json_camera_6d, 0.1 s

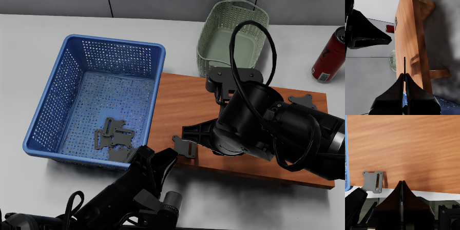R 88 43 555, 2 19 98, 100 5 -3, 0. L -4 75 571, 62 -47 63, -12 74 67, 3. Camera 691, 0 -48 -88
{"right": {"position": [0.088, 0.043, 0.555], "rotation": [0.059, -0.981, 0.187, 0.998, 0.054, -0.031], "gripper": 0.000}, "left": {"position": [-0.004, 0.075, 0.571], "rotation": [0.779, 0.486, -0.397, -0.120, 0.736, 0.666], "gripper": 0.003}}

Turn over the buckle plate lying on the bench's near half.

{"right": {"position": [0.083, 0.047, 0.555], "rotation": [0.095, -0.974, 0.207, 0.995, 0.086, -0.049], "gripper": 0.000}, "left": {"position": [-0.007, 0.086, 0.583], "rotation": [0.765, 0.548, -0.337, -0.187, 0.690, 0.699], "gripper": 0.000}}
